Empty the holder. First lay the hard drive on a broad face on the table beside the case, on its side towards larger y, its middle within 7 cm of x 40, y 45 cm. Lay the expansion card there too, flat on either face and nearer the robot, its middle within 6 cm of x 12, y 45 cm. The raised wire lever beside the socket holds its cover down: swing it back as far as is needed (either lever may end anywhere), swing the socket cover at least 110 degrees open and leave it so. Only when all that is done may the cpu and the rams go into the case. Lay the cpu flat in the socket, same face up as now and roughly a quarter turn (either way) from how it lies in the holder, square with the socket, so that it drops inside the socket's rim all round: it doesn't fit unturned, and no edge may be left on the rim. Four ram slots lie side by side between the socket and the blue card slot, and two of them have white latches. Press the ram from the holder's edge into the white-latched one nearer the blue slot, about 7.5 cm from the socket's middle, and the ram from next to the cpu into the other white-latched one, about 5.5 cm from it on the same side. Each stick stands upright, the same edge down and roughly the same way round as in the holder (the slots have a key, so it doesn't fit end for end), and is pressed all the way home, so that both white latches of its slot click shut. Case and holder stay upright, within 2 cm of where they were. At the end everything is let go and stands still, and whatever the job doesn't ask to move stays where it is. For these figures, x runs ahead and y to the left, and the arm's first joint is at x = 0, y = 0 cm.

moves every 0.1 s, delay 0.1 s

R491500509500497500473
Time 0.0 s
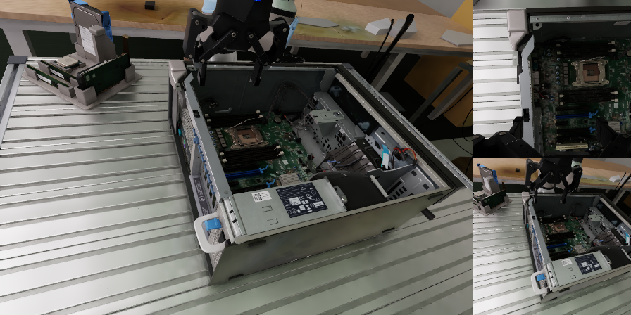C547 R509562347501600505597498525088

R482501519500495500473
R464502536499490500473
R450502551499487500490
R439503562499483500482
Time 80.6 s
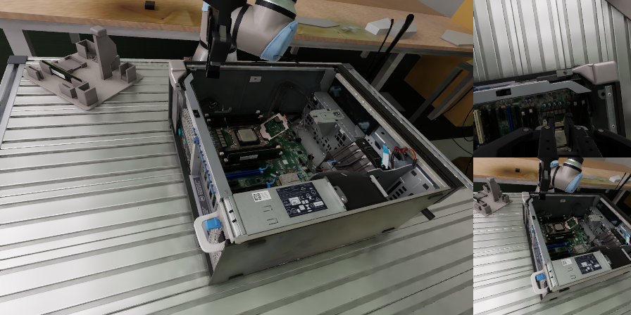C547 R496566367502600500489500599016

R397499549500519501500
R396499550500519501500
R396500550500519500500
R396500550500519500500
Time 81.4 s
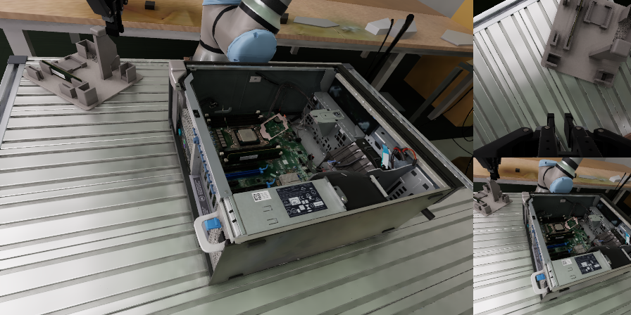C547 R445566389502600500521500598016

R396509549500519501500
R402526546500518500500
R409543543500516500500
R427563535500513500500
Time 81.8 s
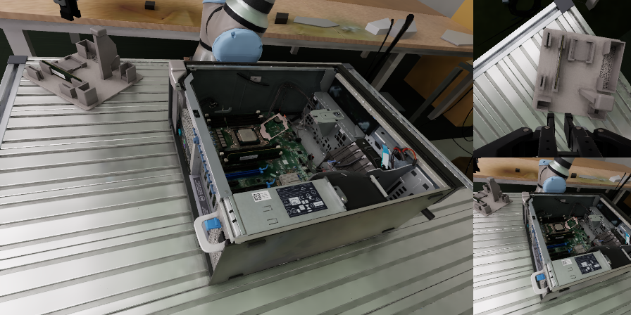C547 R420570399501600500536500593016

R444579527500510500500
R464579518500507500500
R480574511500504500500
R490553506
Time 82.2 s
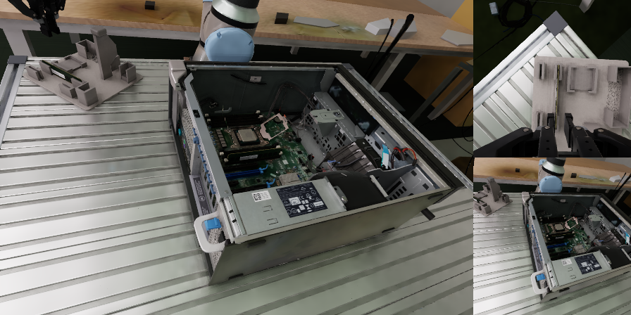C547 R407588405501600500543500590016

R496534503
R499519502
R500509501
R500504501
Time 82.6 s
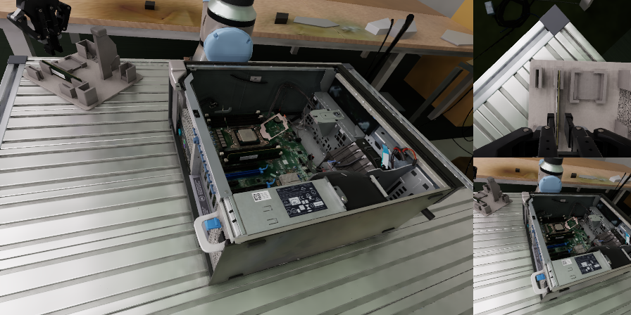C547 R406596405501600500543500590016

hold
R500497500
R500496500
R500496500
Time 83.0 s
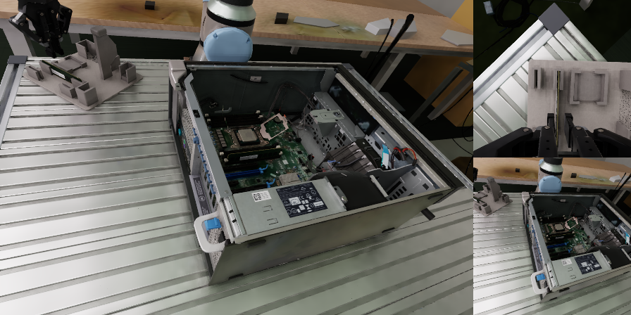C547 R406597406501600500544500590016

R499496500
R499497499
R499498500
hold
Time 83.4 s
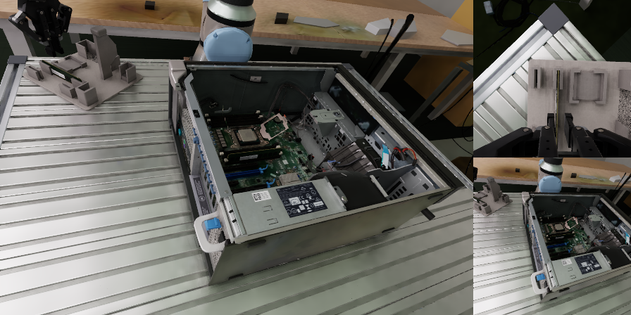C547 R406596406501600500544500590016

hold
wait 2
R501514500
R501526499
R503539500
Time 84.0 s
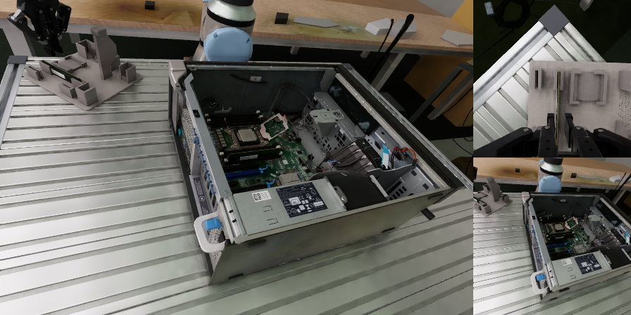C547 R406597406501600499544500590016

R503547500
R503542500
R503535500
R502525499
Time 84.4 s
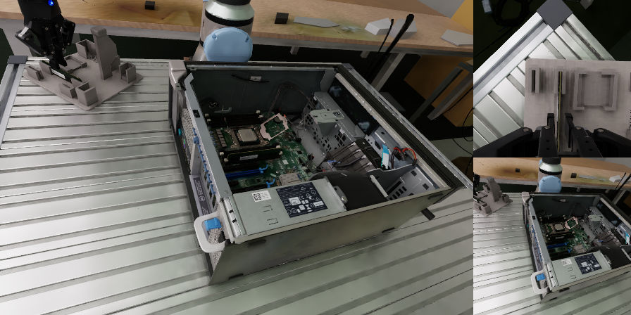C547 R406607406501600499544500590016

R502517499
R502511499
R502507500
R502504500501500500485
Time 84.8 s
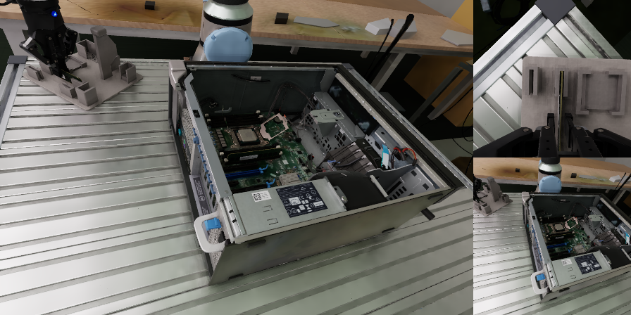C547 R406611406501600499544500590016

R502503500501500500485
R502502500501500500485
R502502500
R501501500500500500493
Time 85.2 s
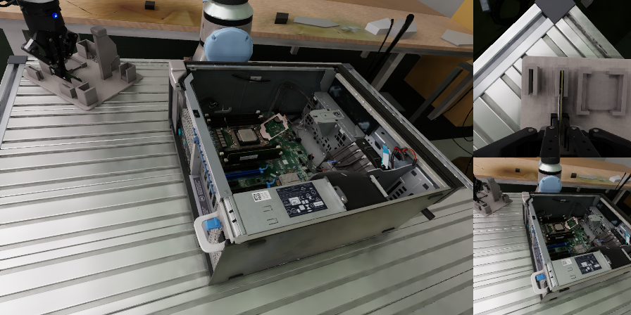C547 R406611406500600500544500590002

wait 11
R501492500
R501483500
R501463500
R499444500
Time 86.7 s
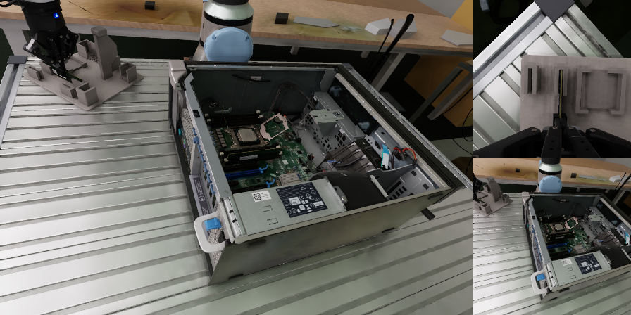C547 R407609406501600500544499590002

R499424500
R499409500
R505400497500499500498
R512395495500498500498
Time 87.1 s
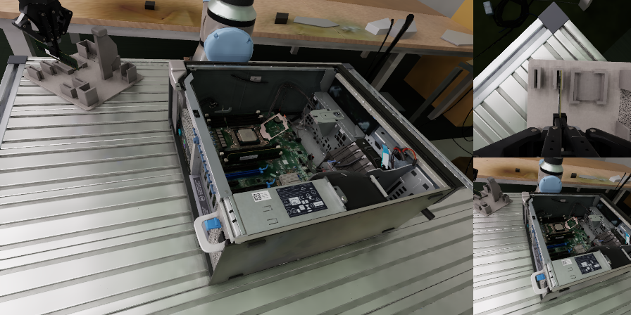C547 R407591405501600500544499590002

R531402487500494500498
R547410480500491500498
R567432473500488500498
R580450467500485500498
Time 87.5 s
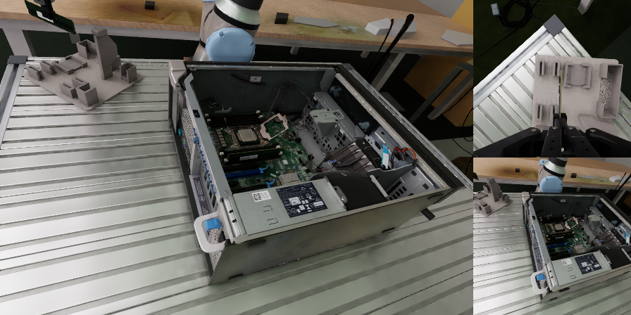C547 R415569402501600500539499592002

R590469463499484500498
R596482461499483500498
R600491460499482500498
R601496460500482499498
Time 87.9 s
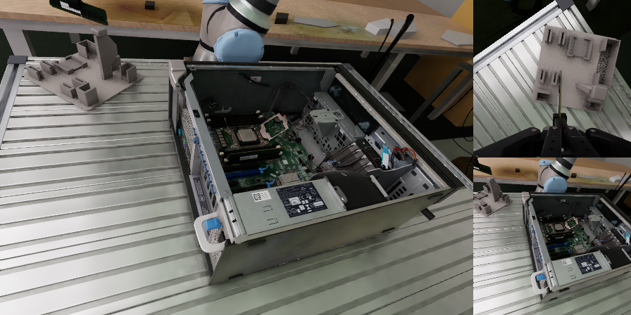C547 R436562393501600500526500597002

R602498460500481499498
R602499460500481499498
R602499460500481500498
R602499460500482500498
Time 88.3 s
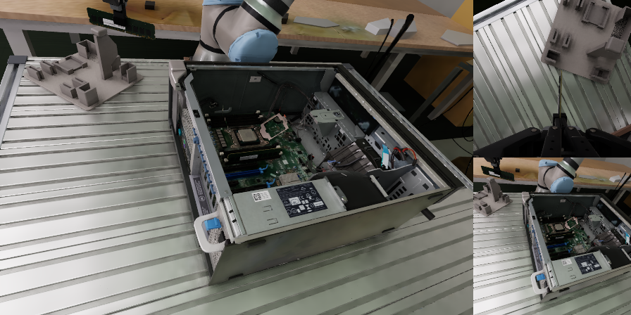C547 R461561384502600501510499599002

R602499460500482500498
R602500460500482500498
R602500460500482499498
R602499460500482499498
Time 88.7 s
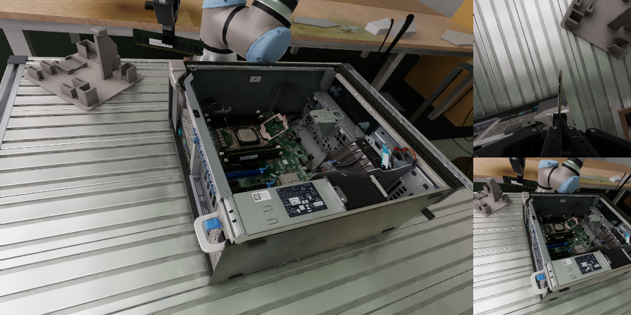C547 R486561375502600501495499600002

R601501459499481499498
R601504459499481500498
R597519461499482500498
R592533463499483500498
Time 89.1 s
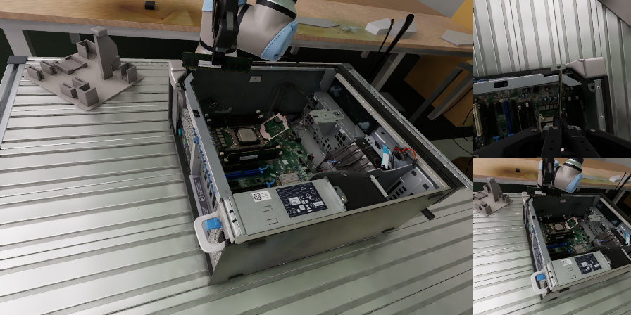C547 R510562365502600501480499598002

R576555470499487500498
R561573476500489500498
R541588485500493499498
R525596492500496499498
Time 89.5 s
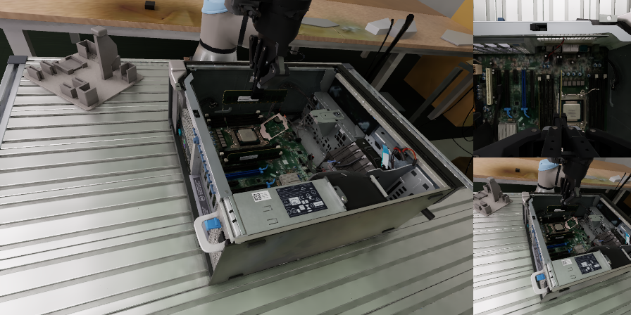C547 R527576358502600501469500595002

R514588496
R507577499
R504553501
R502533501
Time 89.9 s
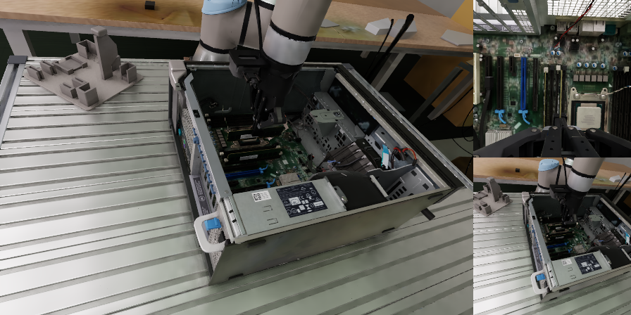C547 R531597357502600501467500595002

R501518501
R501508500
R500504500
hold
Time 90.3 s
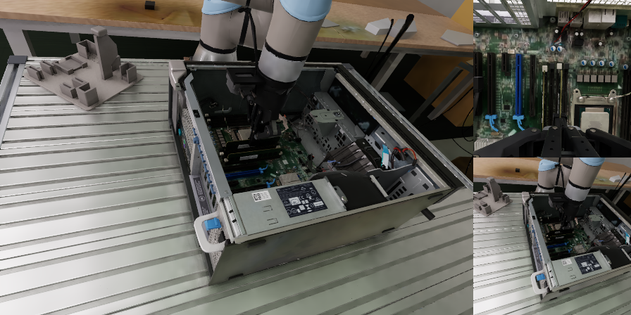C547 R531601357502600501467500595002

hold
hold
hold
hold
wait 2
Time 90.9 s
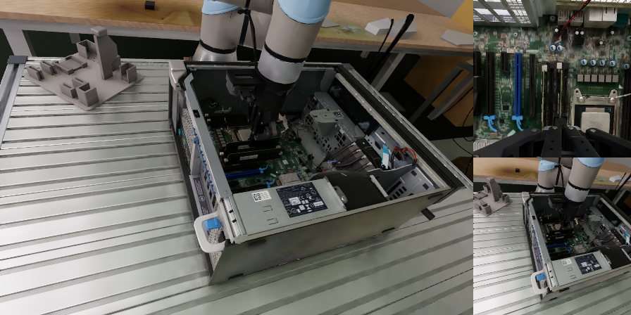C547 R531602358502600501467500595002

hold
hold
hold
hold
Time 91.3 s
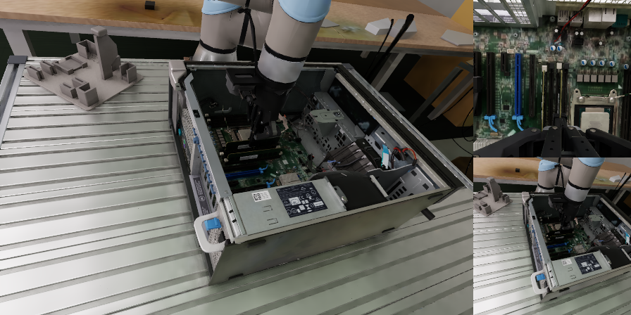C547 R531601357502600501467500595002

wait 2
R501502500
R501504500
R501505500
R501506501
R501506501
R501506502
